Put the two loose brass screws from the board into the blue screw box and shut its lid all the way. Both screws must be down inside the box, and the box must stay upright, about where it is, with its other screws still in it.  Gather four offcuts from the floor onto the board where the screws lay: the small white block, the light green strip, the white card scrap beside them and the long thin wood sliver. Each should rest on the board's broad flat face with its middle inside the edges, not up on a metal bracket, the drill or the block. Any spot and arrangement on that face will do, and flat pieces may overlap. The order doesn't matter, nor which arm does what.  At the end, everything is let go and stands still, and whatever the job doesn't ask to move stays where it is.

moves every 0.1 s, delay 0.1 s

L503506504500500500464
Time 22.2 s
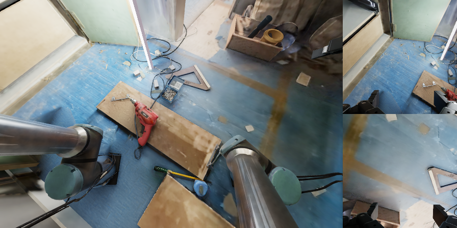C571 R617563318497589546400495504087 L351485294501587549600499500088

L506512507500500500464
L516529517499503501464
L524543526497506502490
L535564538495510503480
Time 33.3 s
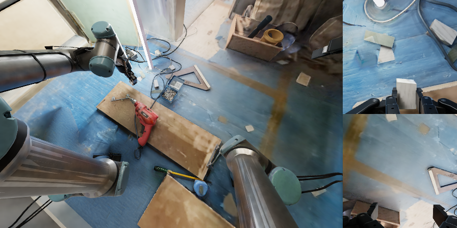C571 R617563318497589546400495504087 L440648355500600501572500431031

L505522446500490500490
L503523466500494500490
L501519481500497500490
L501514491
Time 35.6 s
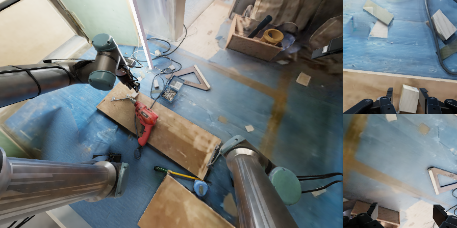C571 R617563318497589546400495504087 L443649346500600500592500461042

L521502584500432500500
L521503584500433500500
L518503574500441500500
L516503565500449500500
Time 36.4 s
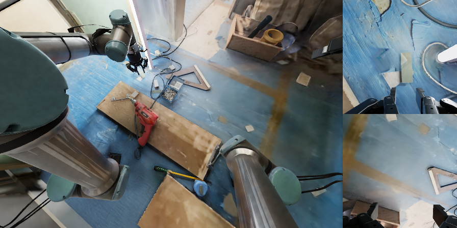C571 R617563318497589546400495504087 L451649378500600500589500546036

L502501507500496500500
L501501503
hold
hold
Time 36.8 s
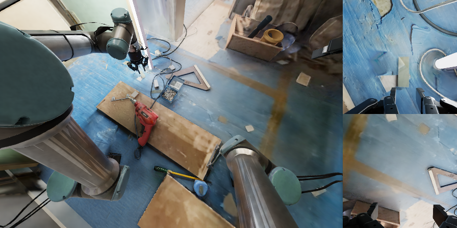C571 R617563318497589546400495504087 L452650381500600500585500552036

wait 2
L497507503
L494514507
L491527511500502500500
L489539513
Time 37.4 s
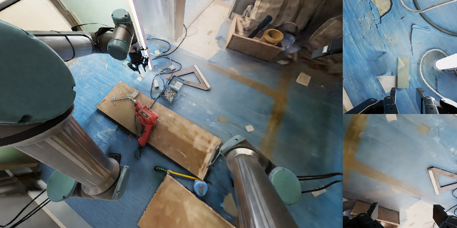C571 R617563318497589546400495504087 L451651382500600500585500552036

L490539511
L493535508
L495525504
L497517501
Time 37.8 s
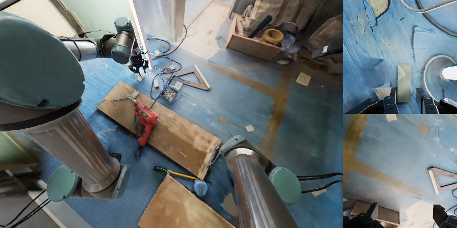C571 R617563318497589546400495504087 L450660385500600500586500551036

L498510500
L498506500
L498503500
L498502500
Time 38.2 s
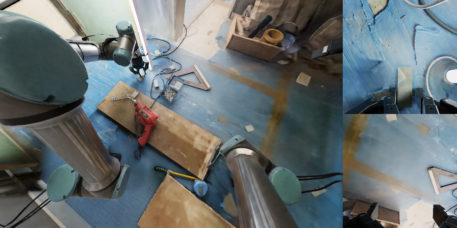C571 R617563318497589546400495504087 L449663385500600500586500551036

L498501500500500500476
L499501500500500500476
L500500500500500500476
L500500500
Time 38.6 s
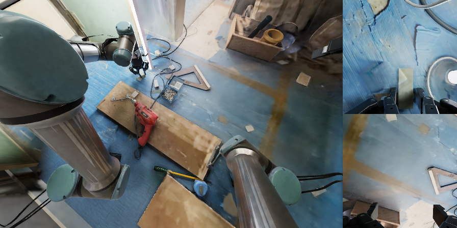C571 R617563318497589546400495504087 L449663385500600500586500551029

L500500500500500500490
L500500500500500500490
L500492500500501500477
L500484500500502500477
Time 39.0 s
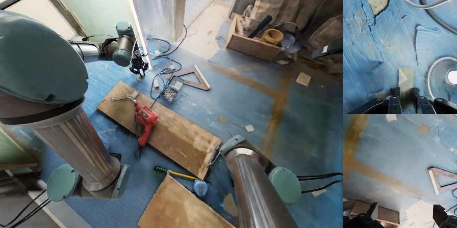C571 R617563318497589546400495504087 L449663385500600500586500551023

L494467495500514500477
L487452491500525500490
L466454476500538500490
L447462461500547500490
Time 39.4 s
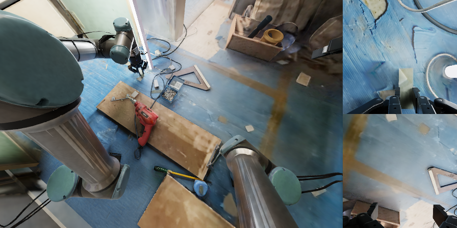C571 R617563318497589546400495504087 L447658384500600500591500542023

L428476447500553500490
L415486437500556500490
L413493435501555500490
L414497435501552500490
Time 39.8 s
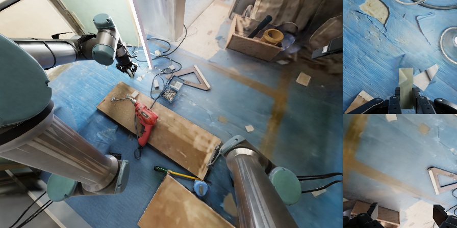C571 R617563318497589546400495504087 L432651372500600499600500502023

L427506445501546500490
L439515454500541500490
L459519468500529500490
L475520480500519500490
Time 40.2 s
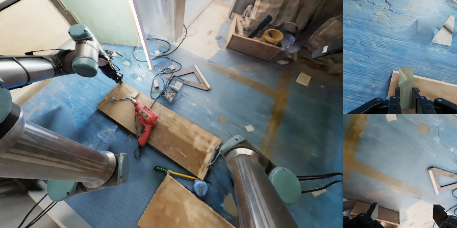C571 R617563318497589546400495504087 L413652359500600500593500463023

L486516489500511500490
L493512495500505500490
L497509498500503500515
L499505499500501500514
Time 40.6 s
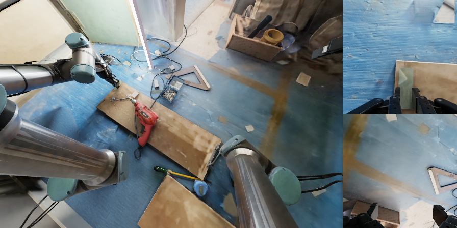C571 R617563318497589546400495504087 L409656355500600500587500451023

L500503500500501500515
L500501500500500500514
L500501500500500500509
hold
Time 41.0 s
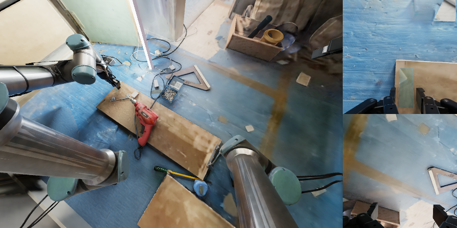C571 R617563318497589546400495504087 L408657355500600500587500451037

hold
L500493500
L501486501
L513478508500503500500
L525471517501507500500
L547476529501511500514
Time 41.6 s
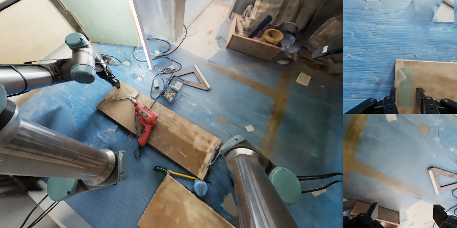C571 R617563318497589546400495504087 L409655355500600499587500450037

L564482540501514500514
L572489544501516500514
L576495545500516500514
L569498541500514500500
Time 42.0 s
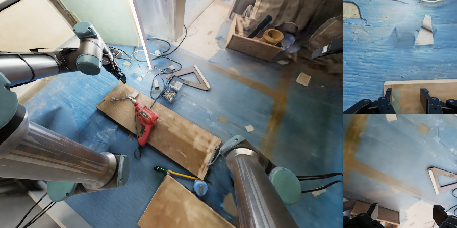C571 R617563318497589546400495504087 L422651363500600500581500442050

L561499536500512500500
L547500527500509500500
L535500520500506500500
L523500513500503500500
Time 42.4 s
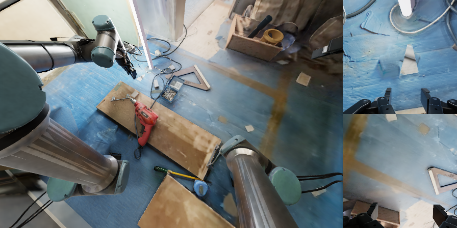C571 R617563318497589546400495504087 L437650372500600500575500433051

L514499508
L508499504
L504499502
L502499501
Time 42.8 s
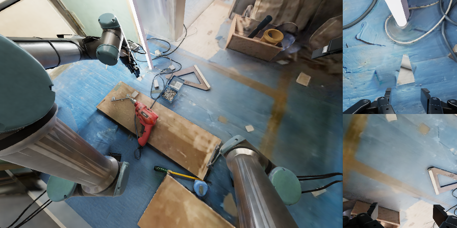C571 R617563318497589546400495504087 L441650375500600500573500432051

L502499501
hold
hold
hold
hold
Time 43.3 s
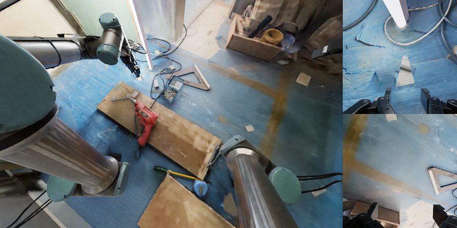C571 R617563318497589546400495504087 L441650375500600500573500432051

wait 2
L502504502
L505507505
L510518510
L515528515500499500500
L515534515
L513537513500498500500
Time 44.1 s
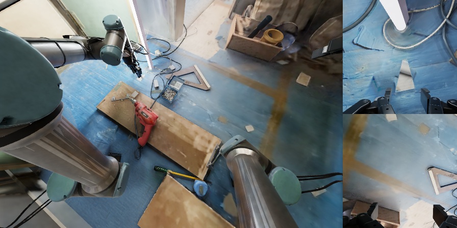C571 R617563318497589546400495504087 L443654377500600500574500432051

L509532509
L505526505
L503518503
L501512502
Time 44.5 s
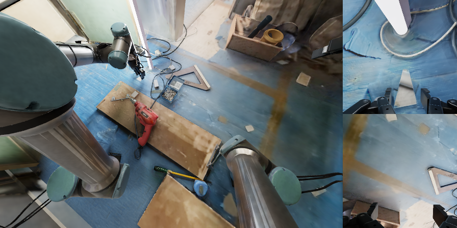C571 R617563318497589546400495504087 L446662379500600500574500433051

L501507501
L500504500
L500502499
hold
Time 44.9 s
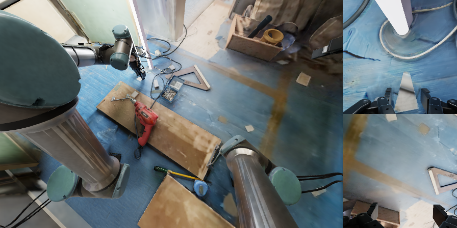C571 R617563318497589546400495504087 L446664380500600500575500433051

hold
L500501499500500500469
L500501500500500500469
L500500500500500500469
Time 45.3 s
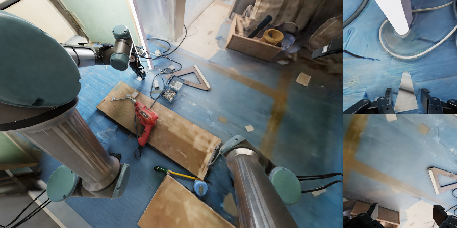C571 R617563318497589546400495504087 L446664380500600500575500433051

hold
L500500500500500500485
L500500500500500500490
L500500500500500500490
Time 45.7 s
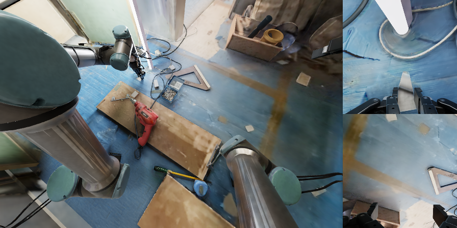C571 R617563318497589546400495504087 L446664380500600500575500433030

L500492500500502500470
L500483500500503500470
L495467494500522500470
L490450489500540500490
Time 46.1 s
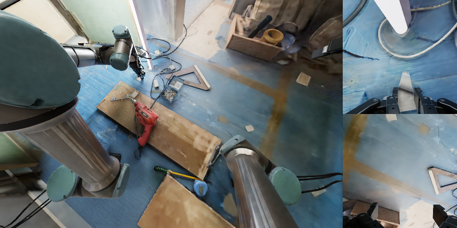C571 R617563318497589546400495504087 L446663379500600500573500432030

L474454470501558499490
L460462453500570499490
L449476438500574499490
L442487429500575500490
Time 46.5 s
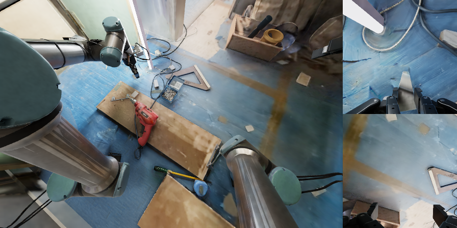C571 R617563318497589546400495504087 L441653373500600500540500408030

L446501435501569500490
L452512442501564500490
L466518458501547500490
L478520473500531500490
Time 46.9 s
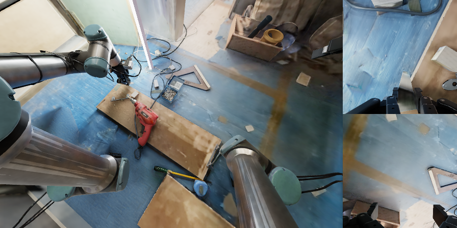C571 R617563318497589546400495504087 L430652359500600500489500401030

L488517485500517500490
L493513493500508500490
L496508497500503500518
L498505499500501500518
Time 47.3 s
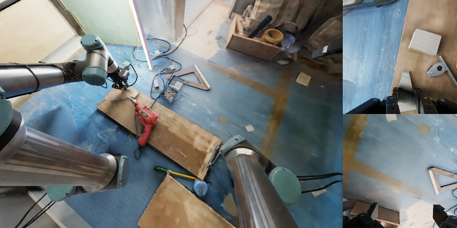C571 R617563318497589546400495504087 L425656353500600500464500407030

L499503500500500500518
L499501500500500500518
L499501500500500500514
hold
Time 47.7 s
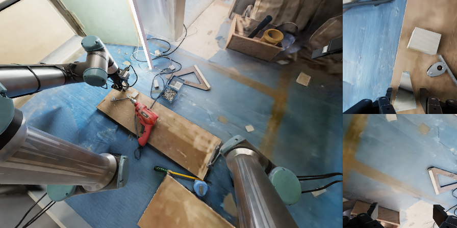C571 R617563318497589546400495504087 L425657353500600500463500407048

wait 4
L499492501
L499485501
L487478514500497500500
L476471527501494500500
L458476547501490500513
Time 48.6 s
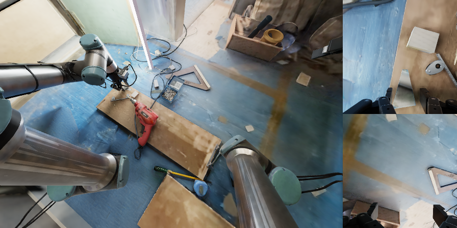C571 R617563318497589546400495504087 L423655353500600499464500407048

L443483563501487500513
L431491575500485500513
L424496582500484500513
L420499585500483500500
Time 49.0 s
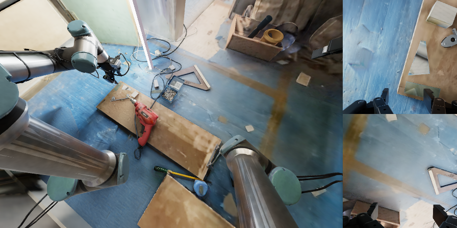C571 R617563318497589546400495504087 L411651367500600500473500404061

L418500587500483500500
L422501583500483500500
L426501578500484500500
L437501567500487500500
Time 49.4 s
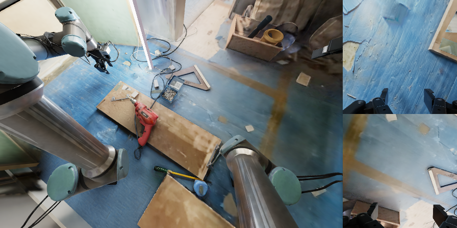C571 R617563318497589546400495504087 L392651387500600500487500401061

L446501558500489500500
L459500544500492500500
L469500533500494500500
L481500521500496500500
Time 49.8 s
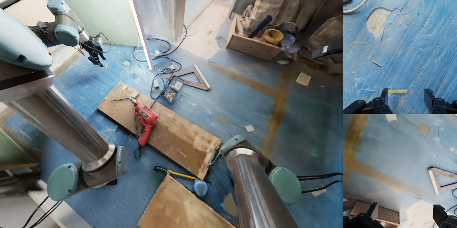C571 R617563318497589546400495504087 L378651402500600500496500400061

L489500512
L494500506
L497499503
L499499502
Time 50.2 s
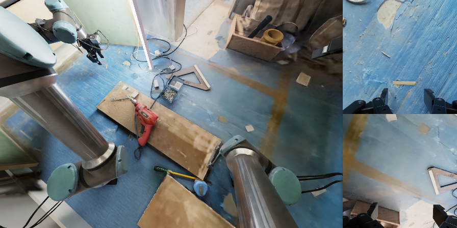C571 R617563318497589546400495504087 L375651406500600500499500400061

hold
hold
hold
hold
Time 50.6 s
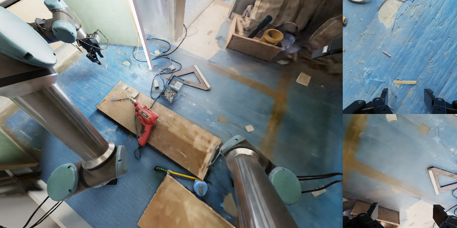C571 R617563318497589546400495504087 L375651406500600500499500400061

hold
L503508499
L505516499500501500500
L507530499500503500500
L509542499500504500500
L508541500500504500500
L506537500
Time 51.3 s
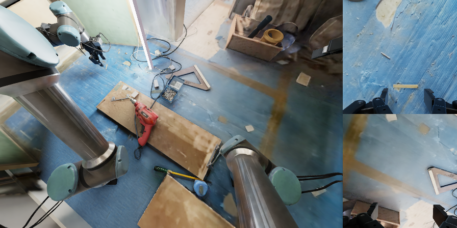C571 R617563318497589546400495504087 L376656406500600500498500400061

L504527499
L503518499
L502511499
L501506499
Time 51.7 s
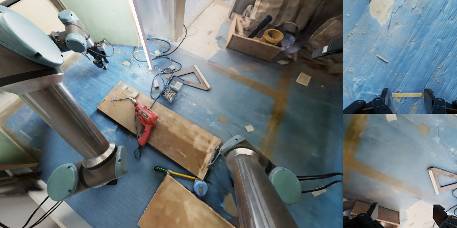C571 R617563318497589546400495504087 L377664406500600500496500400061

L501504499
L501502499
hold
hold
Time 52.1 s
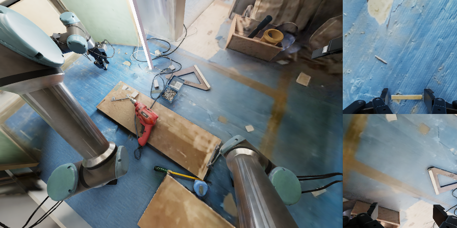C571 R617563318497589546400495504087 L377665406500600500496500400061

hold
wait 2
L500498501500500500479
L500498501500500500479
L500498501500500500479
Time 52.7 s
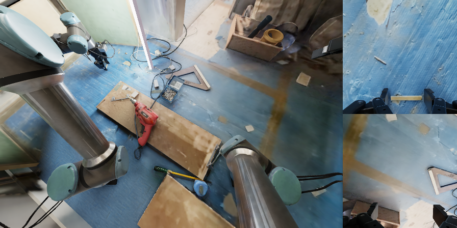C571 R617563318497589546400495504087 L377665406500600500495500400061

L499498501
L500497499500500500489
L500497499500500500489
L500497499500500500489
L500498500
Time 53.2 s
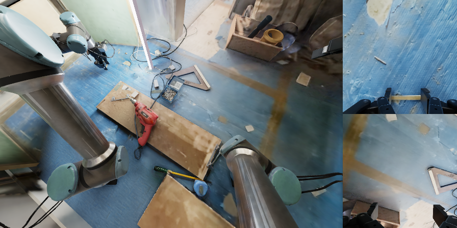C571 R617563318497589546400495504087 L377664406500600500495500400051

L500498500
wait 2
L499492500
L499486500501499500490
L502471495501488500490
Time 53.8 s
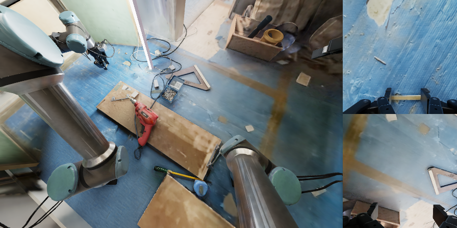C571 R617563318497589546400495504087 L377664405500600500495500400051

L504458490500478500490
L513459472500466500490
L521464454500458500490
L530476434500452500490
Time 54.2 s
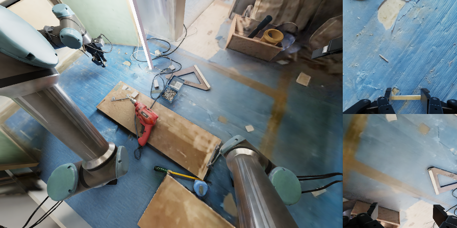C571 R617563318497589546400495504087 L378655403500600500511500401051

L538486419500448500490
L543493408500446500490
L546498401500444500490
L547500399500444500490
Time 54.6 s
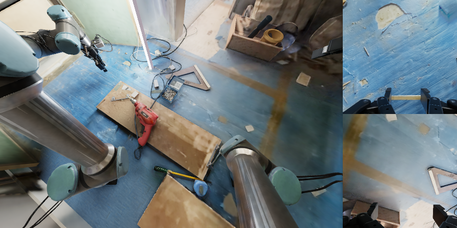C571 R617563318497589546400495504087 L385650388500600500546500411051

L547501398500444500490
L544503404499448500490
L541505410499452500490
L533513427499459500490
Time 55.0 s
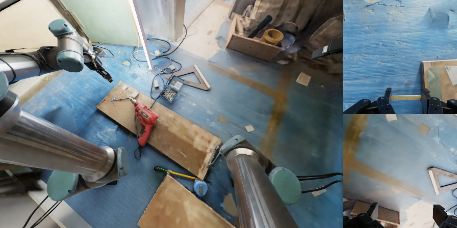C571 R617563318497589546400495504087 L398650362500600500584500445051

L527520442500465500490
L518523461500475500490
L511523476500484500490
L506518487500491500490
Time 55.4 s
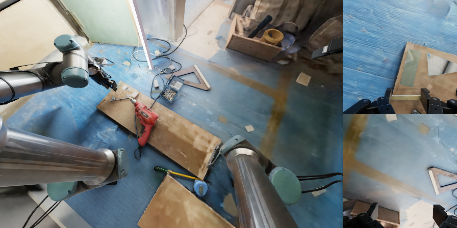C571 R617563318497589546400495504087 L405653347500600500596500473051

L503514493500496500490
L502510496500498500514
L501508498499499500514
L501505498499500500514
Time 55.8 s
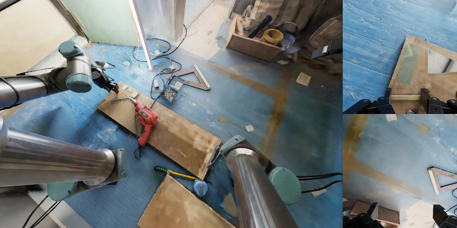C571 R617563318497589546400495504087 L406657345500600500598500478051

L500504499499500500514
L500503499500500500506
L500502499
L500502499
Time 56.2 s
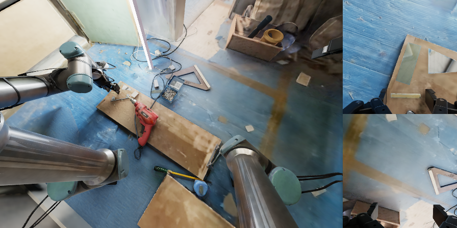C571 R617563318497589546400495504087 L406657344500600500598500478065

L500502499
hold
hold
hold
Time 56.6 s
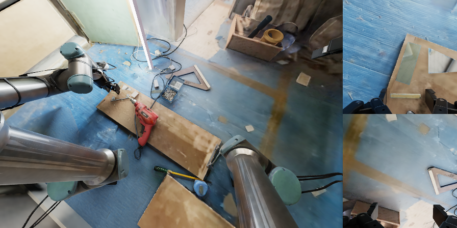C571 R617563318497589546400495504087 L406658344500600500598500478065

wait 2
L500492500
L500485500
L503472489500487500500
L505461479500474500500
L509465458500462500462
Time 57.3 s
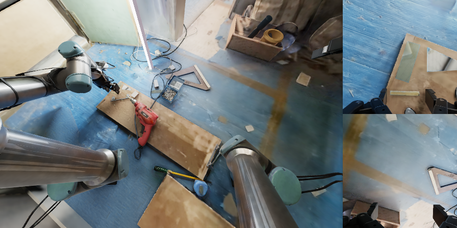C571 R617563318497589546400495504087 L406655343500600500598500481065

L513473440500454500462
L515483435500455500462
L515491435500458500490
L512496447500468500477
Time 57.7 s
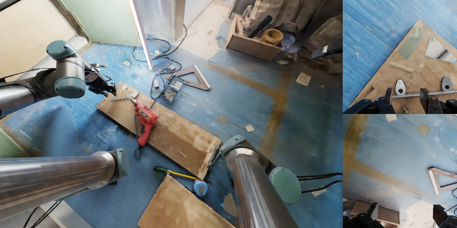C571 R617563318497589546400495504087 L409648331500600500599500515041

L509498459500477500493
L506499474500486500500
L504499485500493500500
L502499492500496500500
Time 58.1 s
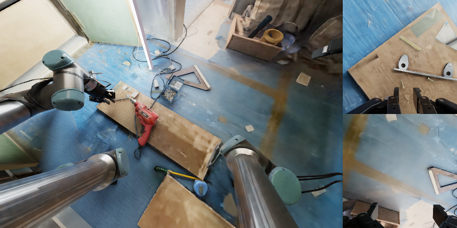C571 R617563318497589546400495504087 L411647321500600500593500536026

L501499496
L500499498
hold
hold
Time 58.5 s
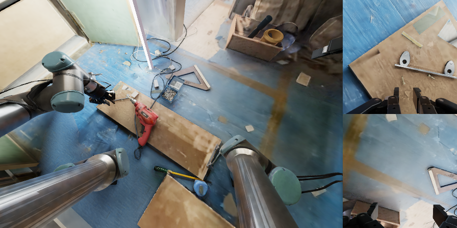C571 R617563318497589546400495504087 L411647319500600500592500539026

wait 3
L498506503
L496512506
L495523507500499500500
L494533508500498500500
L496532506
